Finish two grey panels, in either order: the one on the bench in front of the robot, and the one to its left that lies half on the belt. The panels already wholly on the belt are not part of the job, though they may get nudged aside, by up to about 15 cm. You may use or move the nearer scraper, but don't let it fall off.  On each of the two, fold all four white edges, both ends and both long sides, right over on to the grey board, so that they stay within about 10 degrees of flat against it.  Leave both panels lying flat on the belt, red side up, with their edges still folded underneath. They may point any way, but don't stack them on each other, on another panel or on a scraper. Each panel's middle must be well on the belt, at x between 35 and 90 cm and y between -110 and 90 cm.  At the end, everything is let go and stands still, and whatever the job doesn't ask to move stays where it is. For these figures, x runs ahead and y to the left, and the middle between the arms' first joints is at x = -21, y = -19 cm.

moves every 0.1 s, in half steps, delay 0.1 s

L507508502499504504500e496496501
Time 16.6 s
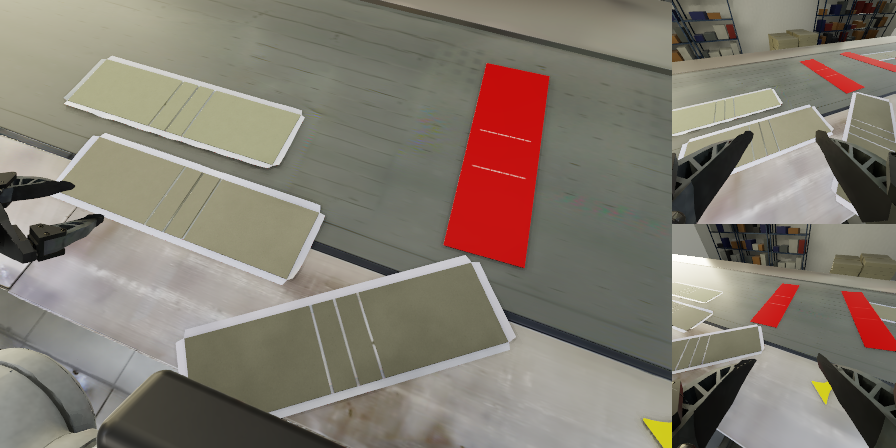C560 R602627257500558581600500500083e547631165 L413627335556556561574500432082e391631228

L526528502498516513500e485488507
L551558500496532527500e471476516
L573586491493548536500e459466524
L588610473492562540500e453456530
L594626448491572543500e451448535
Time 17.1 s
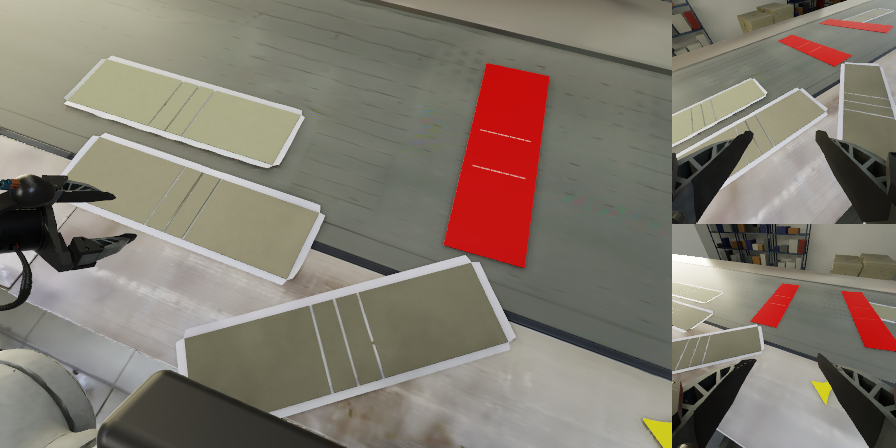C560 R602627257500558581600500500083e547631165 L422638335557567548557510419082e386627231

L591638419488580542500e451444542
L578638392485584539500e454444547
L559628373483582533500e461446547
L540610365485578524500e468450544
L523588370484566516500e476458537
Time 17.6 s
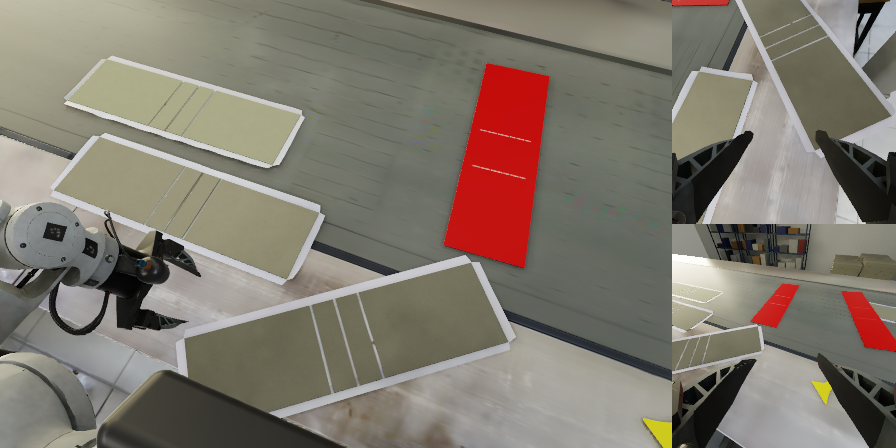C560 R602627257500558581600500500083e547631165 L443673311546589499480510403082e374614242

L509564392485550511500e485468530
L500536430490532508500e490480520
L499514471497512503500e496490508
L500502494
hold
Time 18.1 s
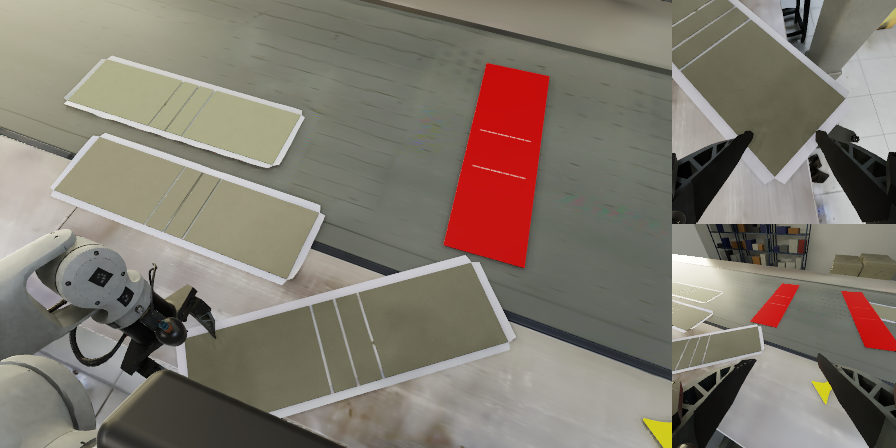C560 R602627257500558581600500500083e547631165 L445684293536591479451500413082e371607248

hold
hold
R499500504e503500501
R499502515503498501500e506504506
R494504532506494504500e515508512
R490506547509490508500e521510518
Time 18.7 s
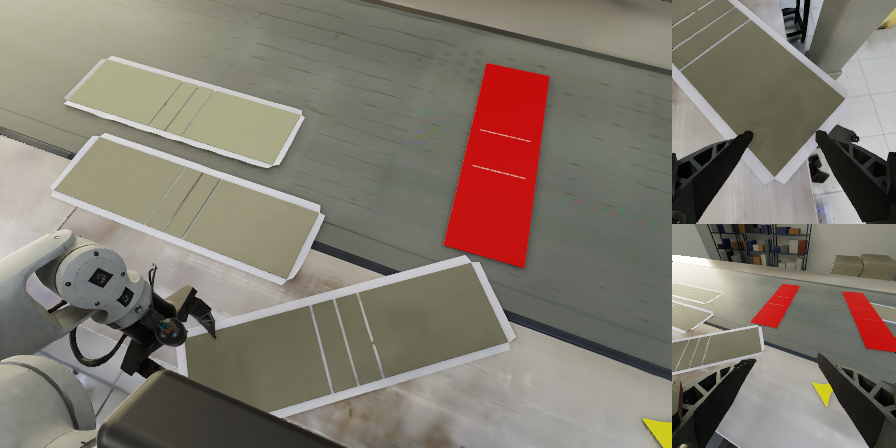C560 R602628259499557582600500501083e549632166 L445684293536591479451500413082e371607248

R487510561511488509500e527512525
R483512575512486511500e533514531
R476514586511484513500e539514536
R469514592511482513500e543514541
R463518599511480513500e544512544
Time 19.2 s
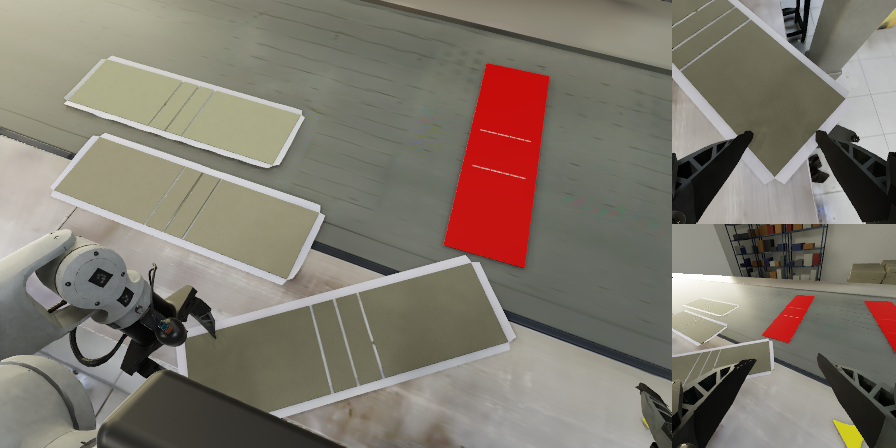C560 R597631277484549586599509513083e556634173 L445684293536591479451500413082e371607248

R456522603507480515500e547508548
R450526603504480513500e550504551
R445530600502480512500e550500551
R443538595497482511500e550496551
R443546588492484509500e549492551
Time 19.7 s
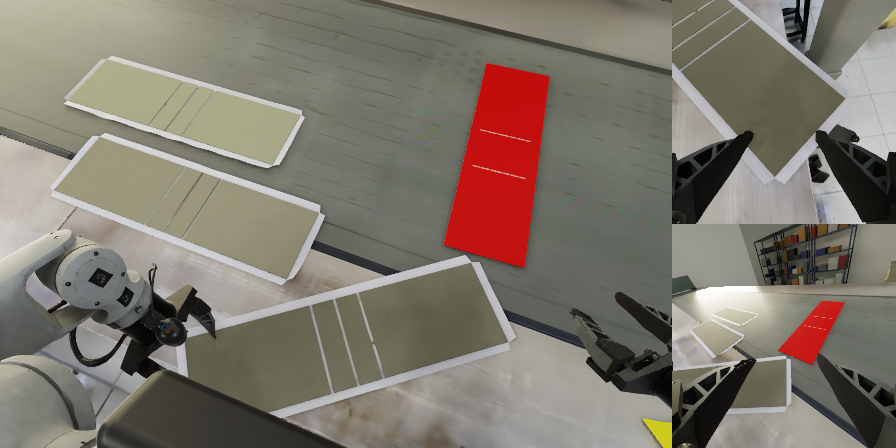C560 R586637302465542584594519529083e568636184 L445684293536591479451500413082e371607248

R444552579489484506500e549486551
R449560567487486504500e547482548
R456568557484490501500e543478543
R464574544482494497500e540476539
R475578532482496496500e537474534
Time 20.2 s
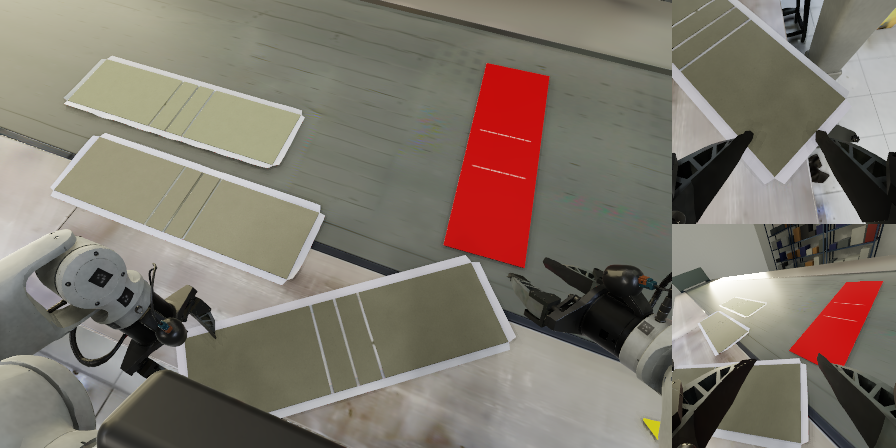C560 R574650319455548575589527536083e579632195 L445684293536591479451500413082e371607248

R487582519479496494500e534472533
R499580511479498492500e531472530
R509576503480502490500e527472525
R515572495482504489500e523472518
R522564489482504491500e520476515
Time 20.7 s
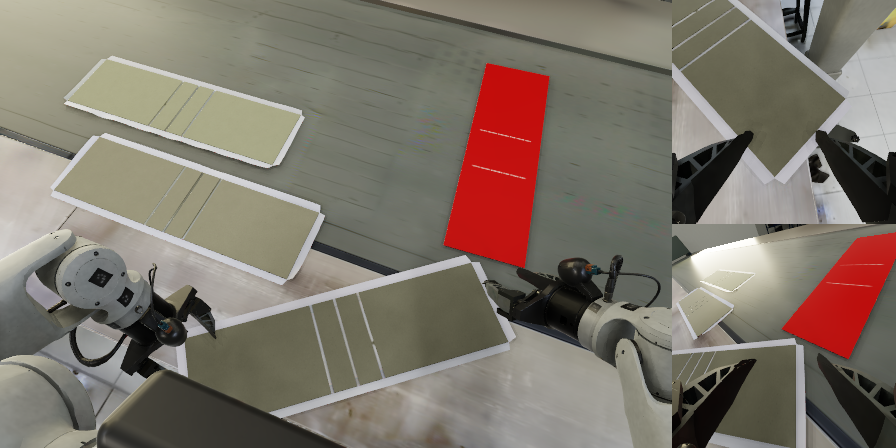C560 R571670324458563565591528532083e587625202 L445684293536591479451500413082e371607248

R523554488484504490500e516480511
R523544488489504491500e513482508
R518532490492502494500e510486505
R513518494495502497500e506492504
R506506500e503498501
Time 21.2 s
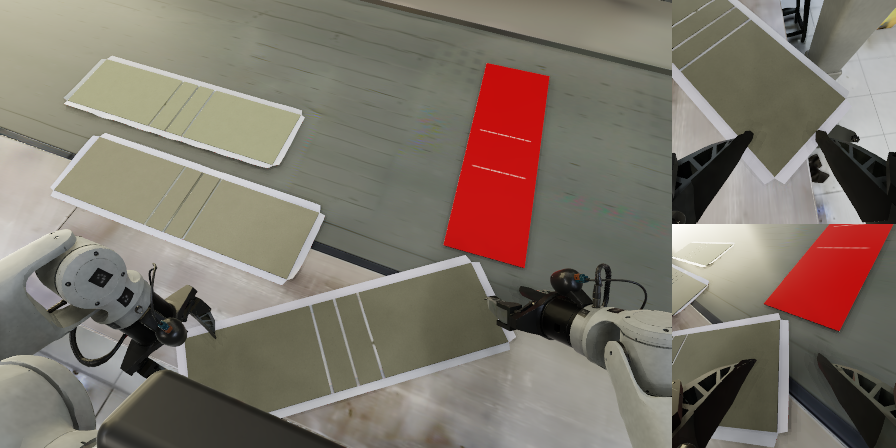C560 R576684321465574558593525526083e591620205 L445684293536591479451500413082e371607248

R504500501
R503500501
hold
hold
R503504501500500500460 L500506500500500500460
R503508501500500500460 L500510500500500500460
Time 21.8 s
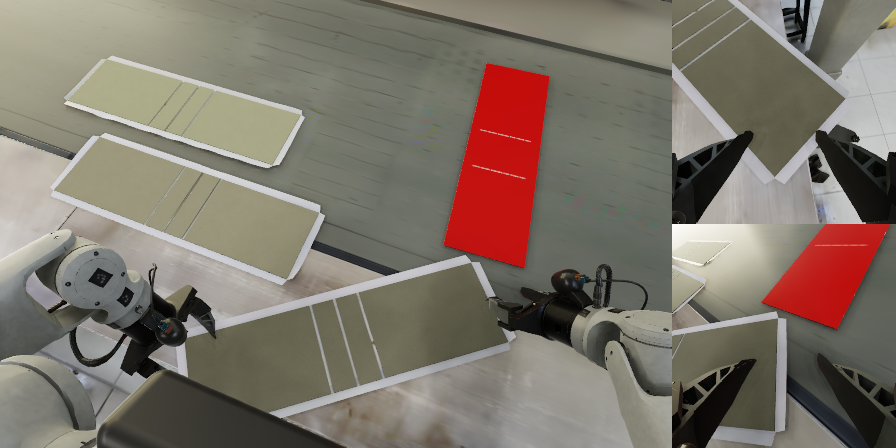C560 R577684320465574557594524526076e591620205 L445684293536591480451500413076e371607248

R502510499500500500460 L499512498497500499460e493482517
R500510500500500500460 L499510498497502499460e492478520
R500510500500500500463 L496510495498502501462
R498510501500500500479 L499508496500500500478
R500508500 L501508496
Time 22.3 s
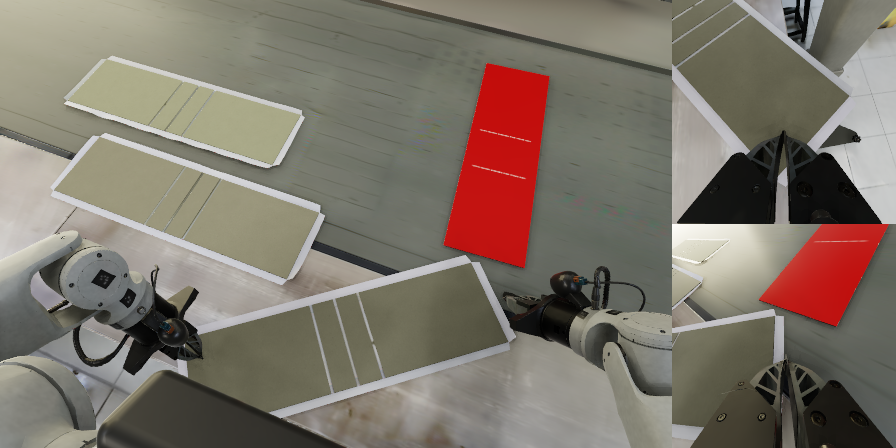C560 R578687321465574557594524525002e591621206 L445687293537591479450500413002e370605251

R499508498 L501508496e496488514
R499508498 L499508498e494486515
R497508499 L497506497
R497510499e505494503 L499506498
R499510498e505494503 L501506496
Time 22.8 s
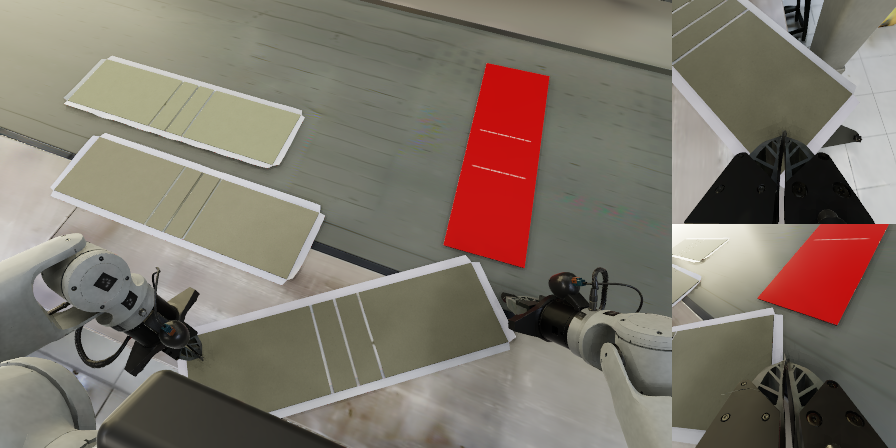C560 R577688321465574558594524526000e590621206 L445688293537591480451501413000e369603252

R502506499 L501506497
R502504499 L500506500
R500506500 L500506500
R500506500 L500506500
R500506500 L500506500
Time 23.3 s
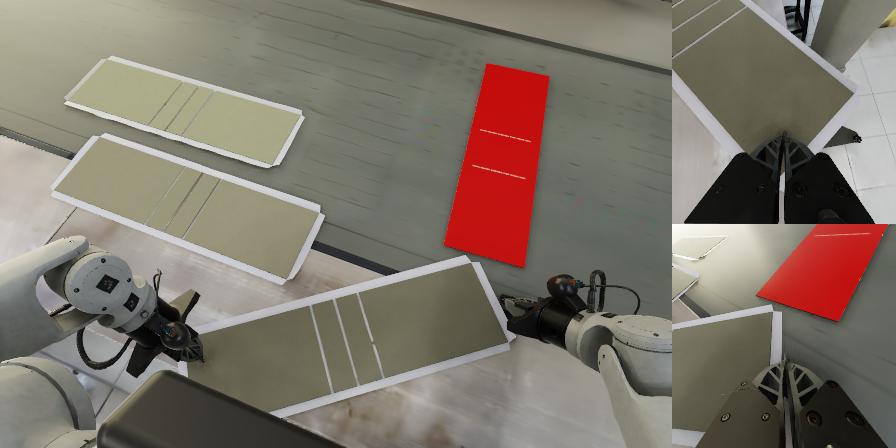C560 R578689321465574558594524525000e591621206 L445690293537591479451500413000e369603253

R500506500 L500506500
R498506501 L501504497
hold
hold
hold
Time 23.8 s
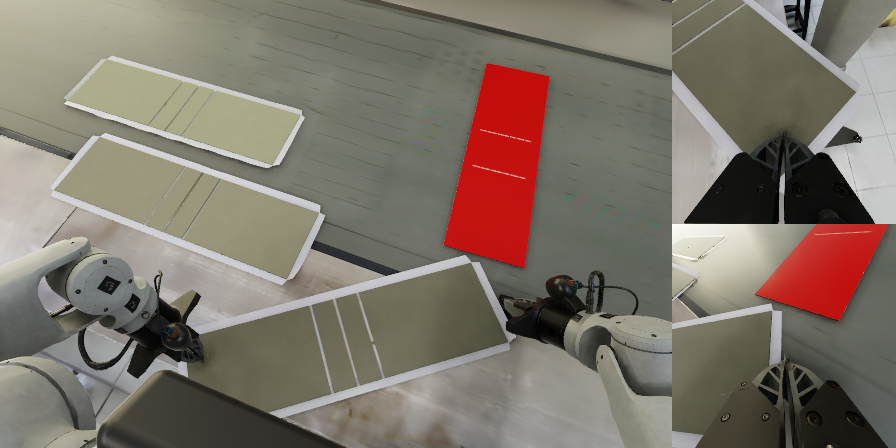C560 R577690321465574558594524526000e591621206 L445690293537591479451500413000e369603253

hold
hold
L500502500
L500504500
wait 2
L498502501
L498502501
L498502501
L496502501
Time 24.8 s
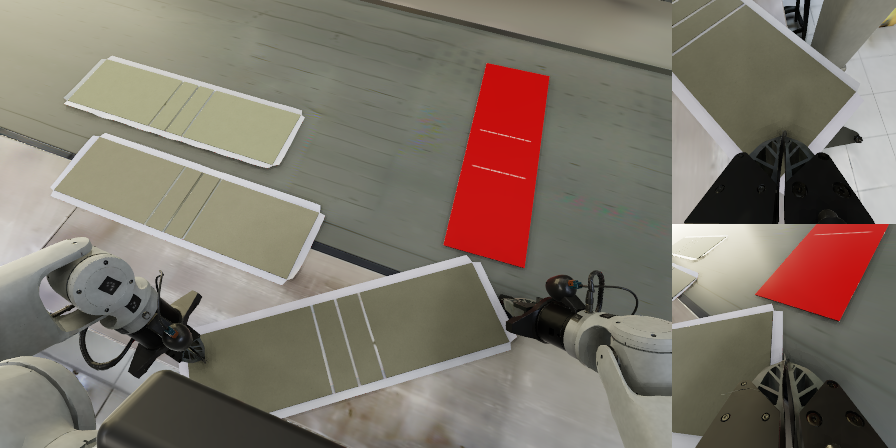C560 R577690321465574558594524526000e591621206 L446690293537591479450500413000e369603253

L496502499
L498502501
L498504501
L498502501
L496502499
L496502499
L496502499
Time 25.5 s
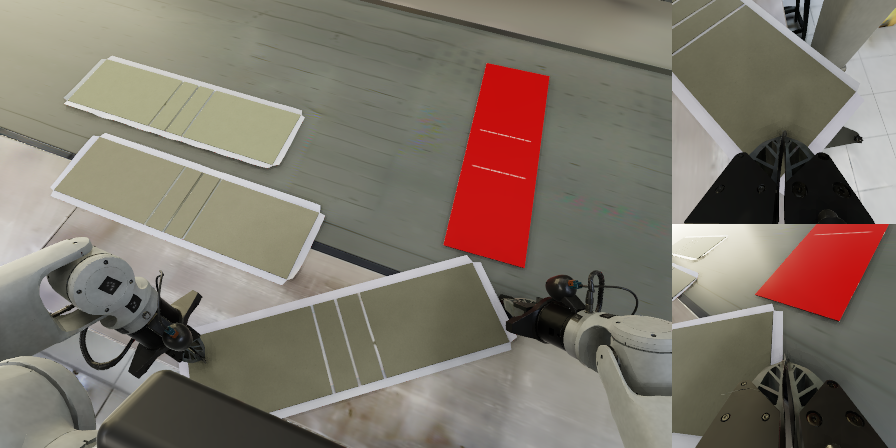C560 R577690321465574558594524525000e591621206 L446690293537590479450500413000e369603253

L496502501
L498502501
R499500498
R497498499
R495500497
R494500496
R492500496
R492498496
R492496496
R491494497
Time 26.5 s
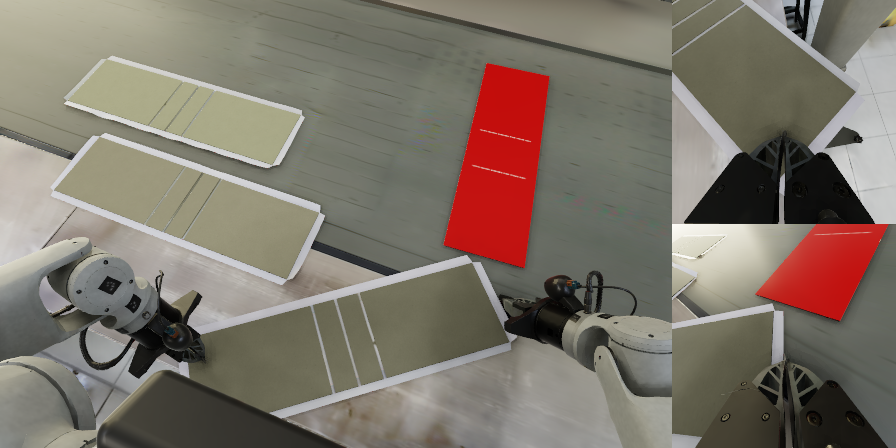C560 R577690321466574558594523525000e591621206 L446690293537590479450500413000e369603253

R489490497
R489488497
R487488498
R484490497
R482490497
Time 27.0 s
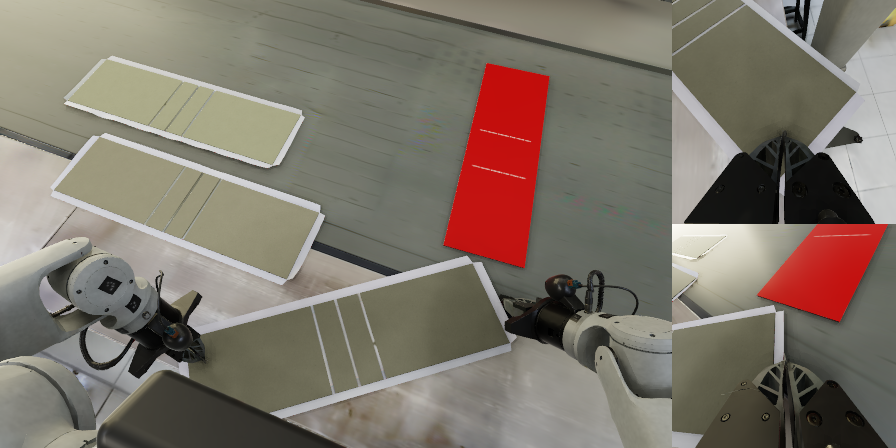C560 R576689320466574558594523525000e591620205 L446690293537590479450500413000e369603253

R487490498
R491490499
R489492497
R494490500504498486500
R503484501508498472500
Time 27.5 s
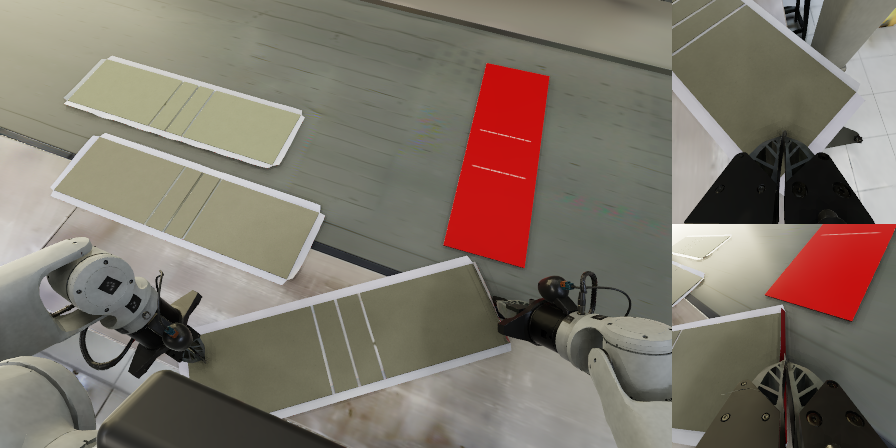C560 R574688319467575557594522525000e591620204 L446690293537590479450500413000e369603253

R498478501511498469500
R494480500511500469500
R487484500507500483500e506486492
R487488498e508486499
R496492501500498500532
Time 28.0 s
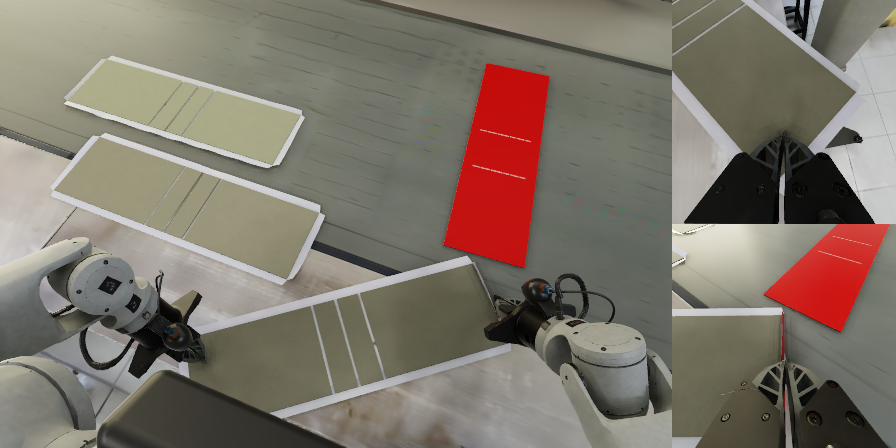C560 R573686319484577562597500526000e591618201 L446690293537590479450500413000e369603253

R495492504502498499532
R497504503502500499523
R499512503503500501505
R498520501
R500520500
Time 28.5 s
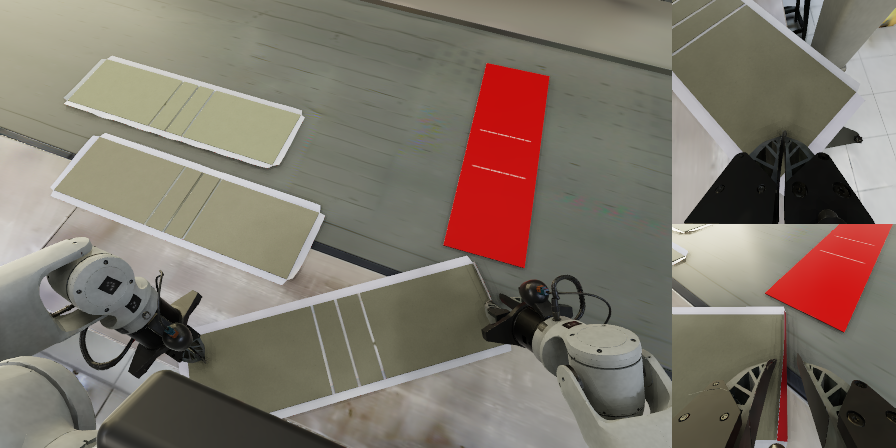C560 R573687319483576562596500527032e591618201 L446690293537590479450500413000e369603253

R498510501500500500468
R501502502500500500468
R501496502500500500482
L496502499
L496502499
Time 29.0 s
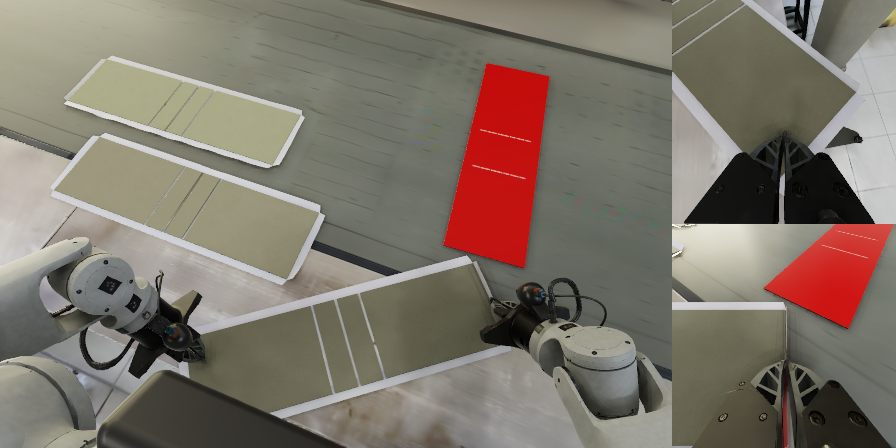C560 R573690319483576562596499527002e591619202 L446690293537590479450500413000e369603253

hold
hold
hold
L498492501
L498486501
L500484500
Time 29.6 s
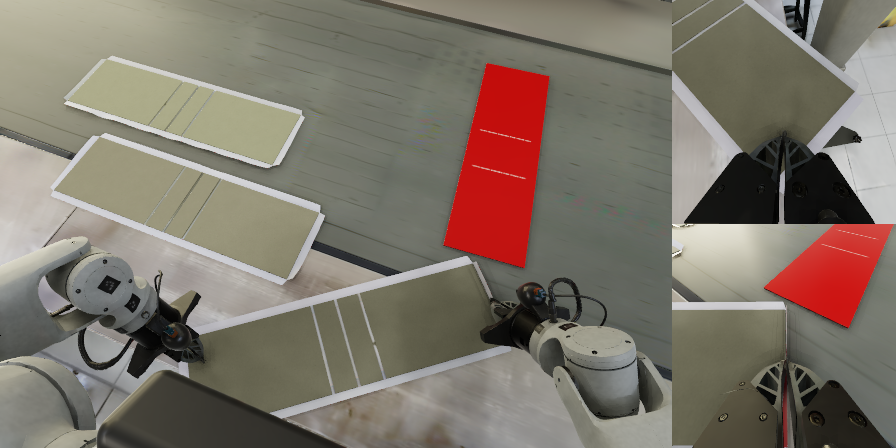C560 R573690319483577562596500526002e591619202 L445690293537591479451500413000e369603253

R501496502 L502484499
R501494502 L502482499
R501492502 L502482499
R501492502 L502484499
R501492502 L502486499e497488503
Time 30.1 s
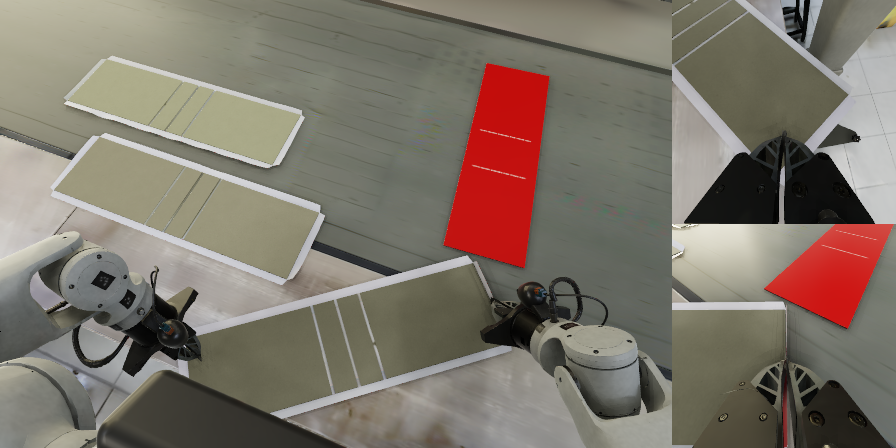C560 R573689319483577562596500527002e591618201 L445686293536591479450500413000e369603252

R501492502 L502486499e496486506
R501494502 L500488500
R501494502 L500490500
R501494502 L502490499
R503494501 L502490499
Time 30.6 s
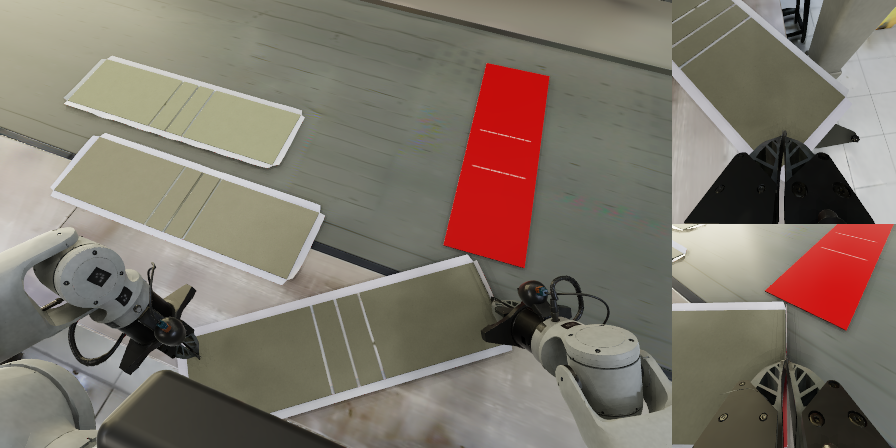C560 R572688319483577562596500527002e591618201 L445684293537591479451500413000e369601252

R503496501 L502490499
R501496502 L502492499e497490505
R501496502 L502492499e497488505
R501496502 L499492498
R501496502 L501492497
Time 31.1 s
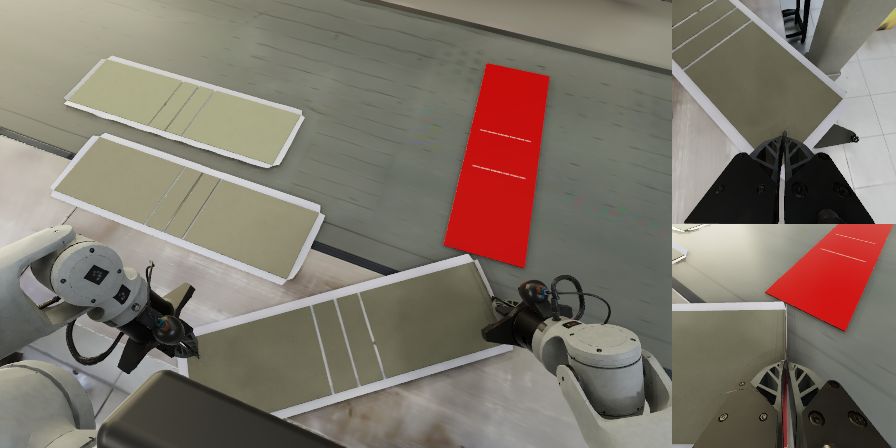C560 R572687319483577562596500527002e591618201 L445682293537591479451500413000e368600252

R501496502 L502492499
R501496502 L502492499
R500496500 L502492499
L502492499
R500498500 L502492499
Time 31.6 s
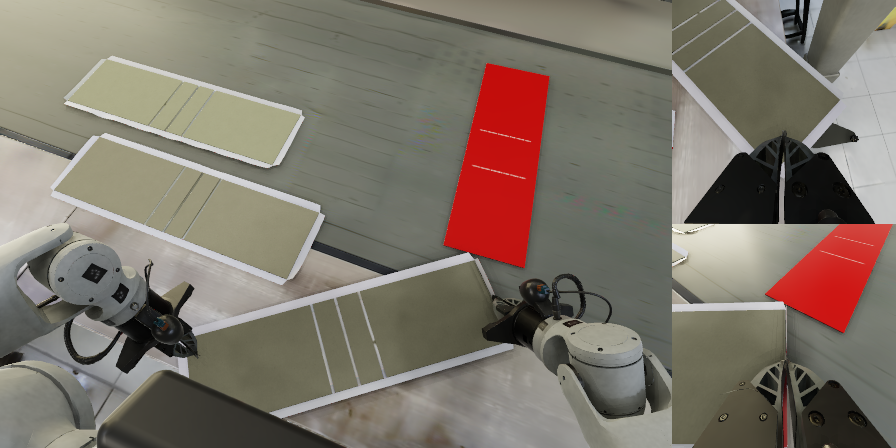C560 R572686319483576562596500527002e592618201 L445681293537591479451500413000e368599251

R500498500 L502492499
L502494499
Re505490503
Re505490503
hold
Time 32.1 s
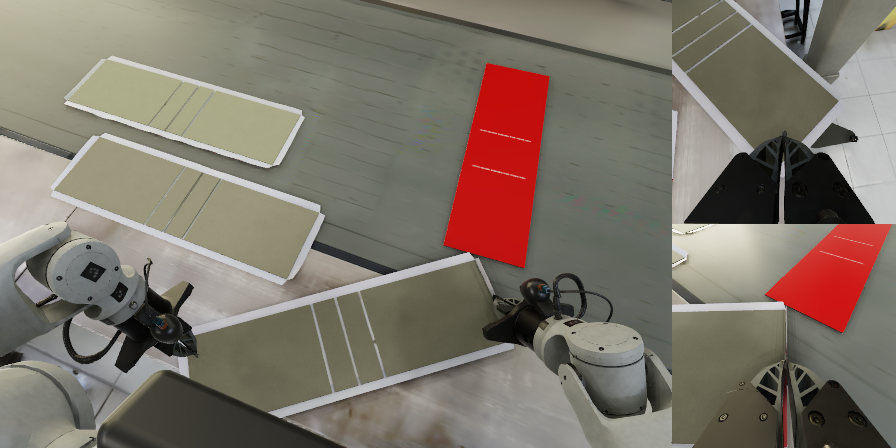C560 R573686319483577562596500526002e592617201 L445680293537591479451500413000e368599251

hold
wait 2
R503502495e501498496
R515504489501504502499e500496487
R529508478499510504499e496494476
R543510465497514505499e495490466
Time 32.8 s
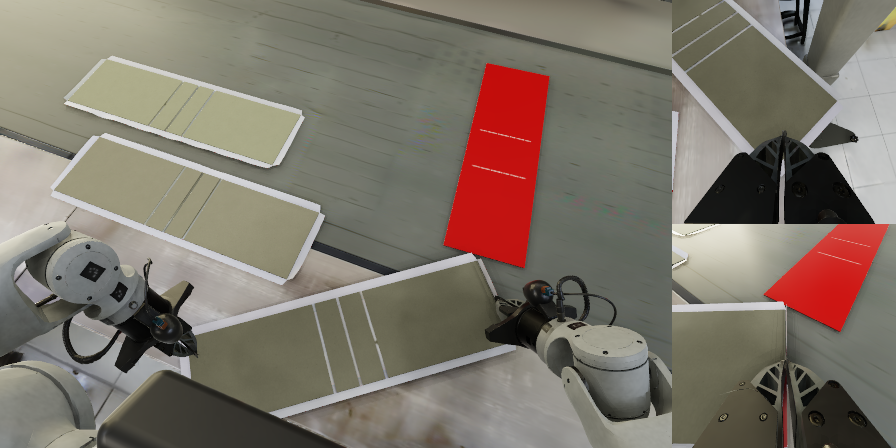C560 R574686318483576563597501525002e592616200 L445680293537591479451500413000e368599251

R557510456497516503499e494486458
R563510448499516503499e493480454
R568508444499516503499e495474453
R571506441496516501499e496468455
R572500443497516499499e497464459
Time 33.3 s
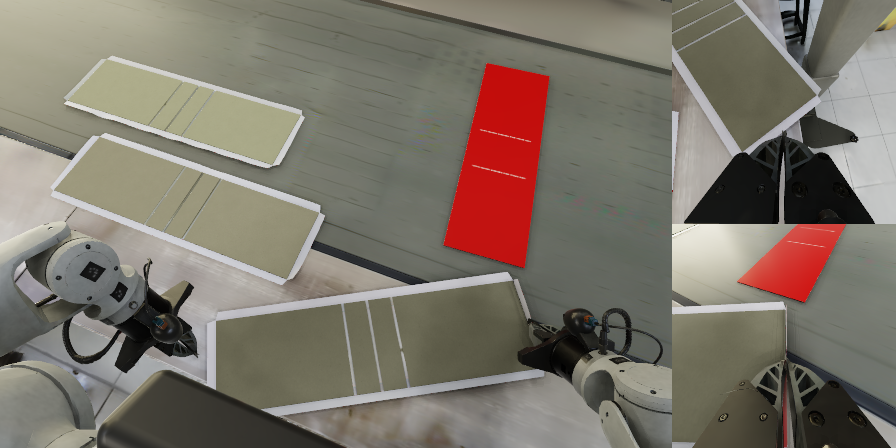C560 R588687307489576564599504512002e591611190 L445680293537591479451500413000e368599251

R567496446499512496499e499460465
R560494451499510496499e499460471
R550490460499508496499e501464479
R541490470499506496499e502468487
R530490477e504472492
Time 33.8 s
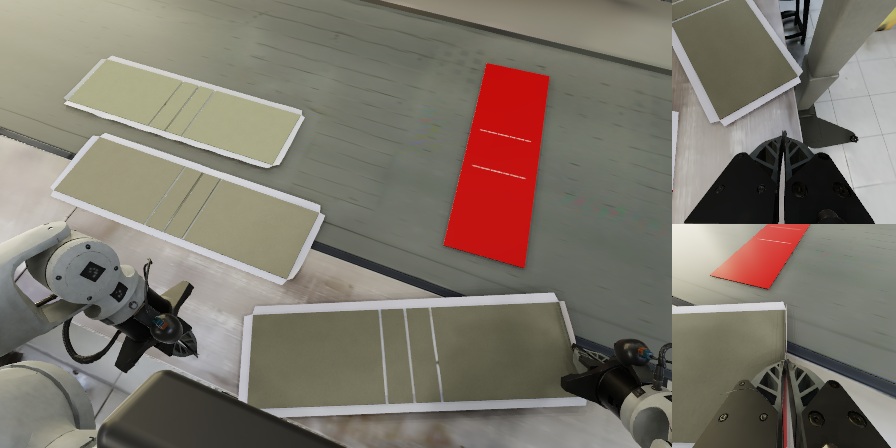C560 R602685297497576565600502503002e590603182 L445680293537591479451500413000e368599251

R522494484e503478495
R513498489e501488497
R507500496e500494500
hold
hold
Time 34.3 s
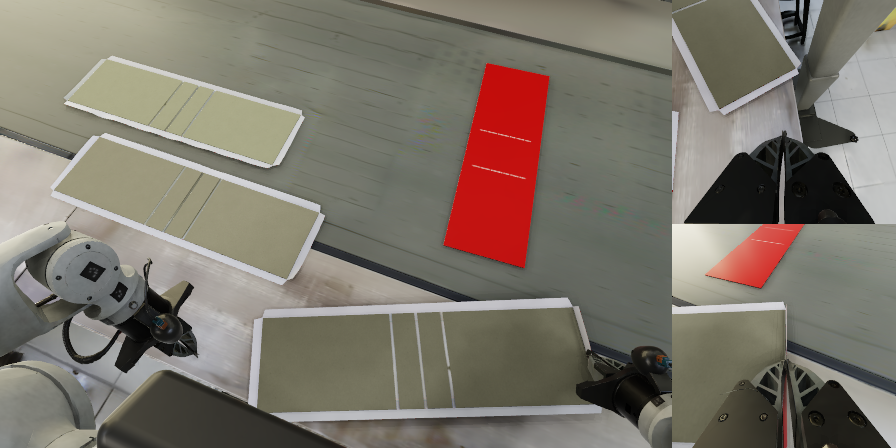C560 R606683294498576565600501502002e591598181 L445680293537591479451500413000e368599251

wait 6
R499512498
R499524498
R500530500
R503528501
R503520501
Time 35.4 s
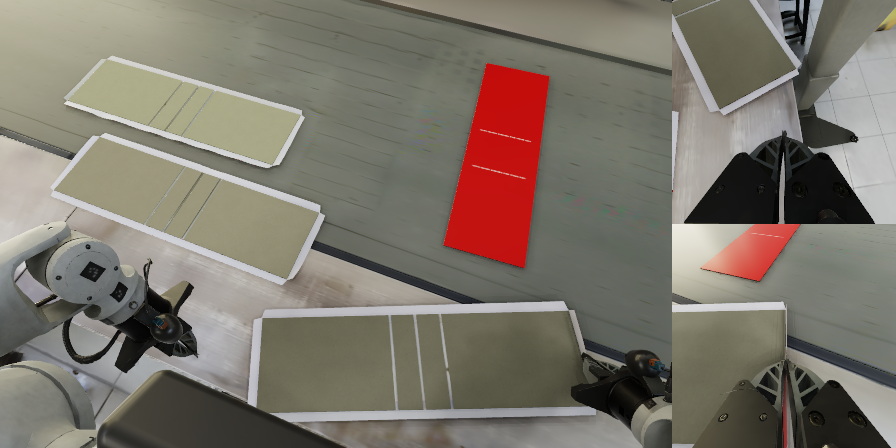C560 R606687294498576565600501502002e592597184 L445680293537591479451500413000e368599251

R503508501499500498515
R501500502499500498515
R501498502499500498511
hold
hold
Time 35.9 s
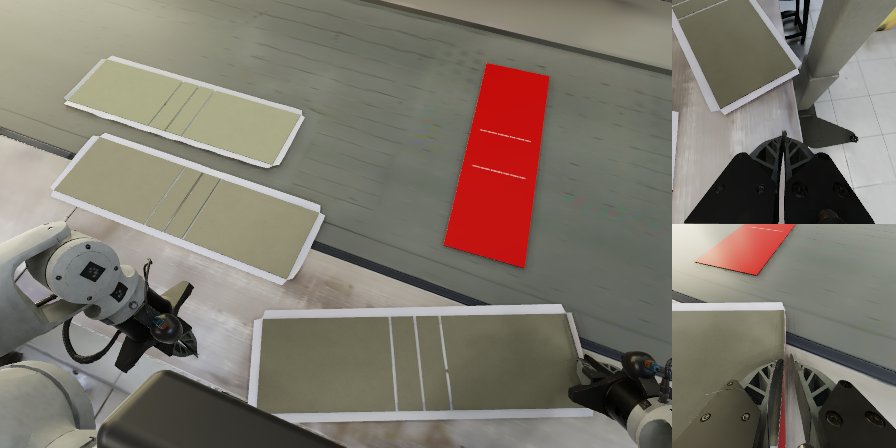C560 R607689294499577564600500502015e594596186 L445680293537591479451500413000e368599251

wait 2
R496494501
R492492501
R487494498
R484498497
R485502499
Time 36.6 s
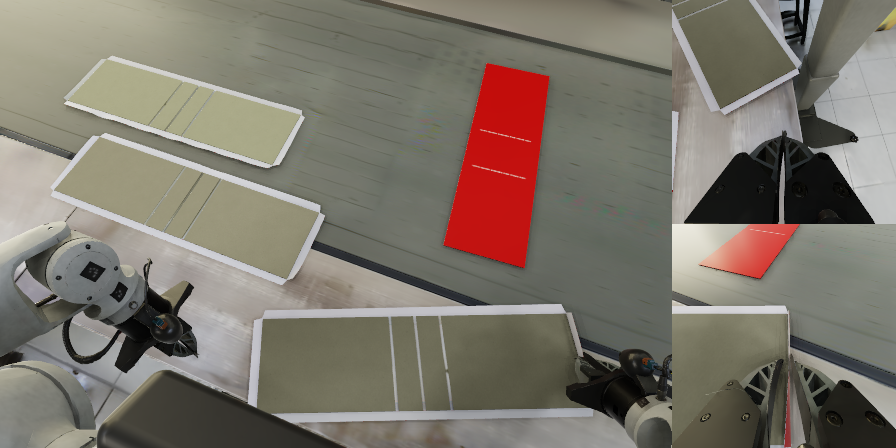C560 R605688294499577564600500502015e593596184 L445680293537591479451500413000e368599251

R485506499
R487512498
R489512499
R496508499
R500504500
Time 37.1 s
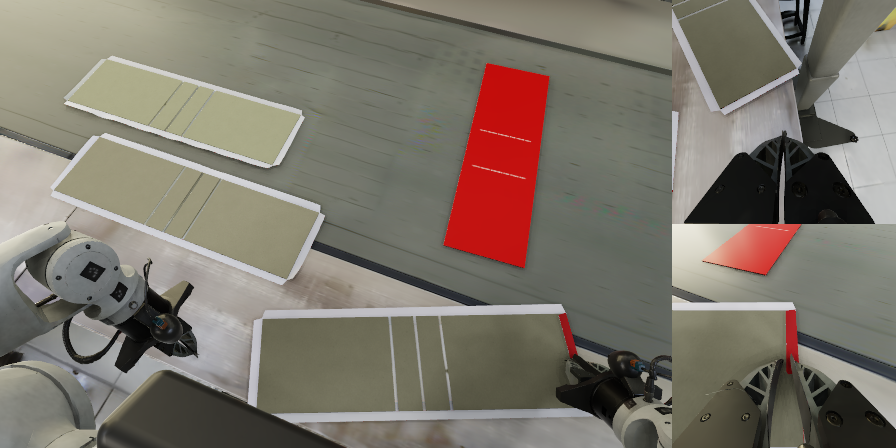C560 R602690294499577564600500502015e593597184 L445680293537591479451500413000e368599251

R502490499
R502478499
R497472499
R497472499
R499472498
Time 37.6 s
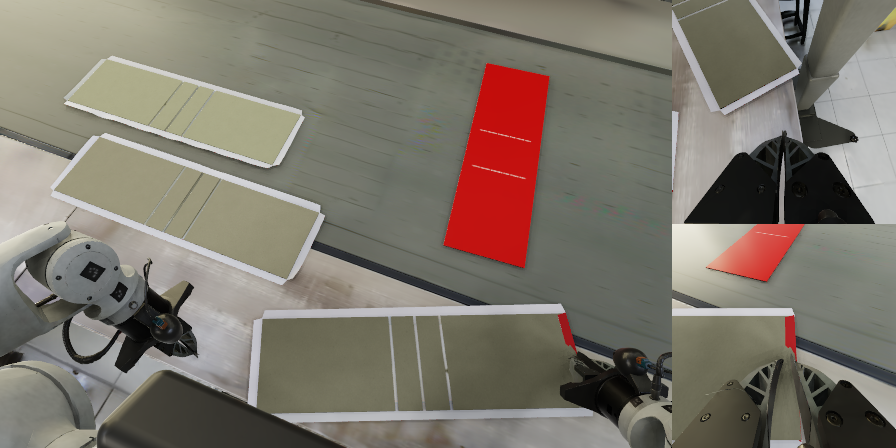C560 R602685294499577564600500502015e592597182 L445680293537591479451500413000e368599251

R499472498
R499472498
R498480501
R498492501
hold
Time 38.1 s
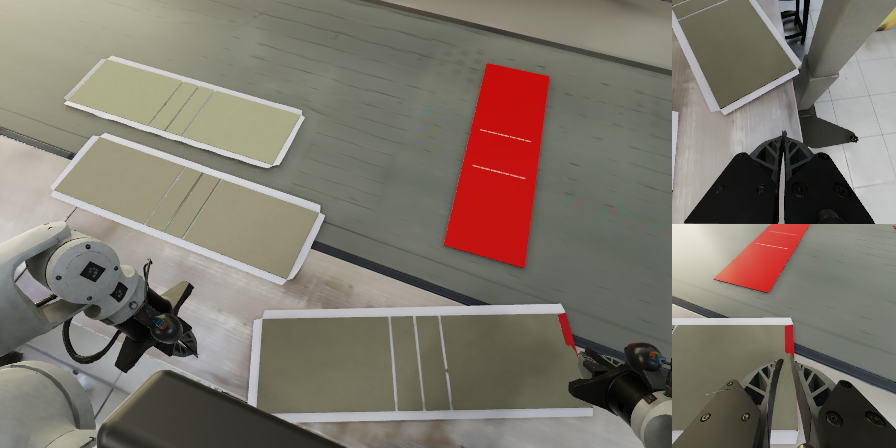C560 R602679294499577564600499502015e589599179 L445680293537591479451500413000e368599251

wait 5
R497498503502496499500e501498502
R490494516504486492500e508490510
R482490529508474485500e518478523
R464488539512460479500e526466536
R445492539511448477500e530458547
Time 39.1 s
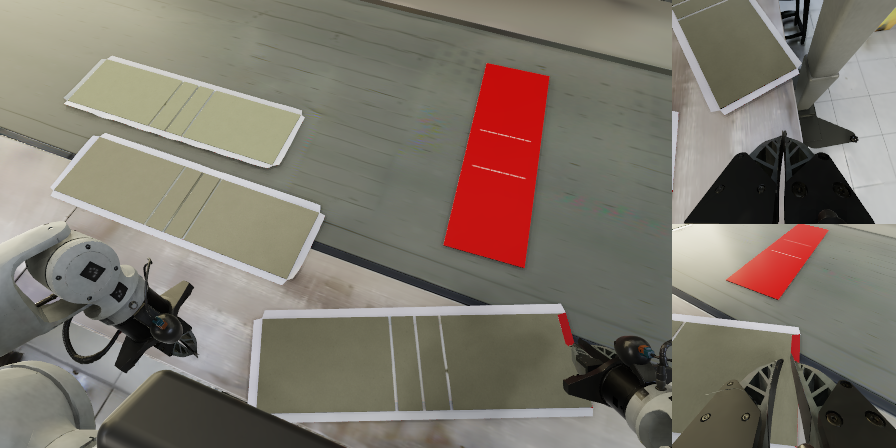C560 R599677298495574568598492516015e592596182 L445680293537591479451500413000e368599251

R423498529510436478500e531452557
R409502517510426478500e530448564
R399514493506420479500e527448569
R394524465500416481500e521448571
R405526441496416482500e515448571
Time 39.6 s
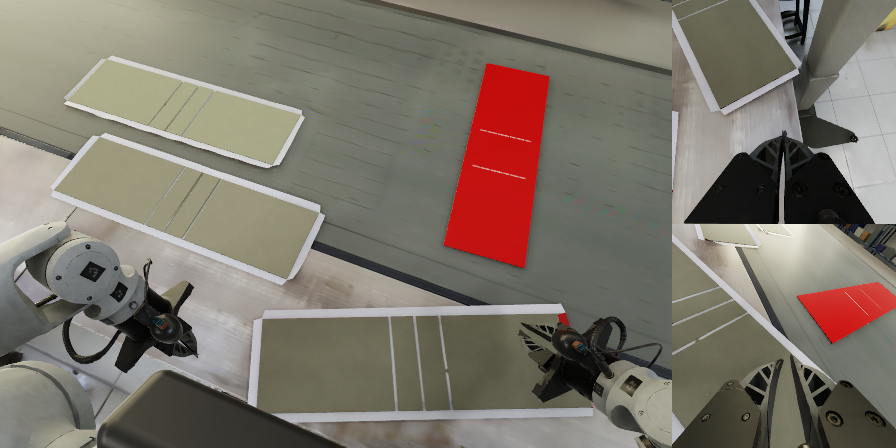C560 R575677302466571561566472570015e599584197 L445680293537591479451500413000e368599251

R419526426494418487500e510452568
R440528414491426490500e504458564
R462526416489440491500e501466554
R477520430487456494500e499476540
R490510457492472496500e499486523
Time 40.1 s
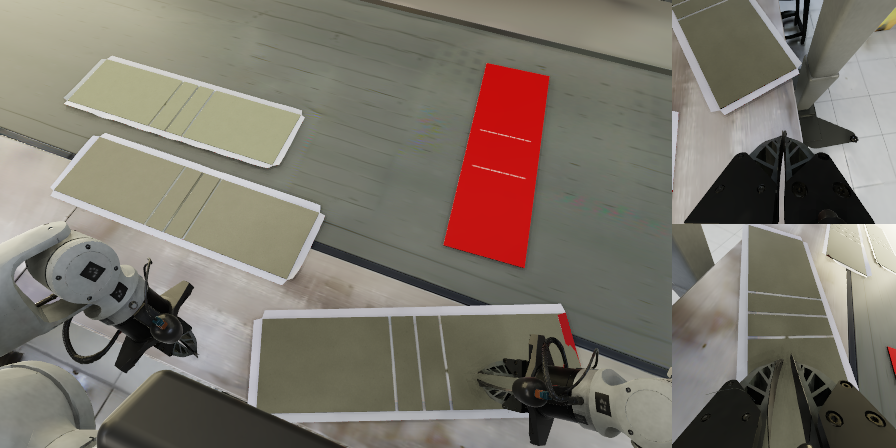C560 R558683283443578526507474596015e601574212 L445680293537591479451500413000e368599251

R499504484497488499500e499494511
R503502495
hold
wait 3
L503500501e501502502
L509500503499496496500e501506502
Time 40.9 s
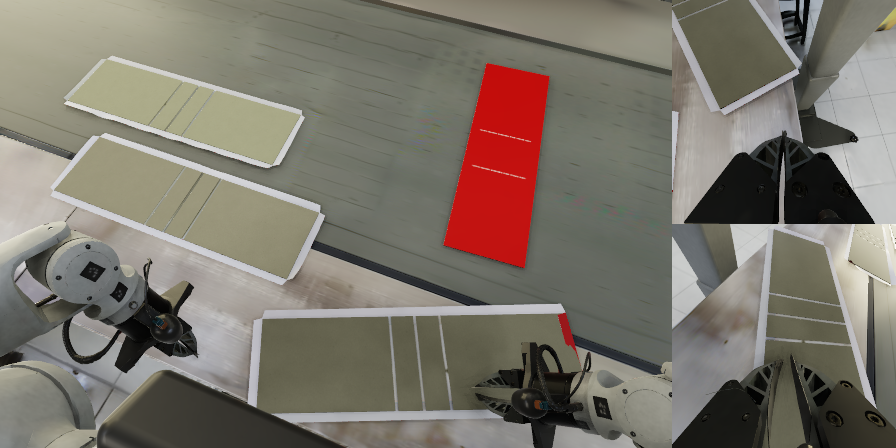C560 R557684279442579519498476597015e601572215 L445680293537591479451500413000e368600251

L523500507497490491500e504514501
L536502513496486487500e506524500
L548500518494482483500e509532501
L559498525494478477500e511538503
L569496530493476473500e516544503
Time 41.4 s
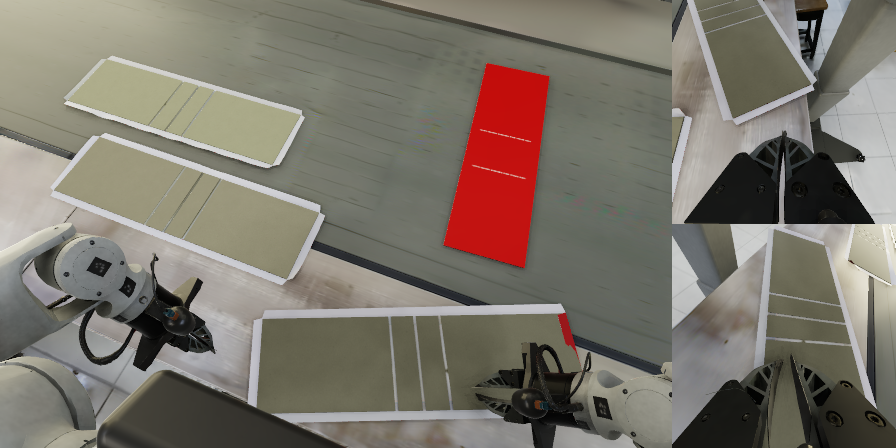C560 R557684279442579519498476597015e601572215 L454680295549585480461501408000e370605251

L578494533491474472500e520552508
L588490538488472470500e524558515
L598486541486474469500e528562522
L605482543485476467500e533564531
L611476543483476468500e540564537
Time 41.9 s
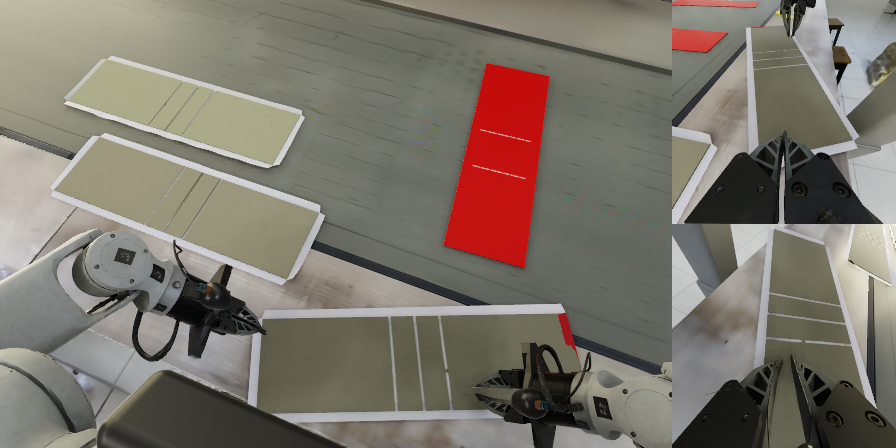C560 R557684279442579519498476597015e601572215 L475678303573567486484497401000e375618255

L614474540482480470500e544562544
L621472536480484473500e550560555
L624472533479488475500e557554565
L626470524479494480500e562548572
L625472516480498485500e566538577
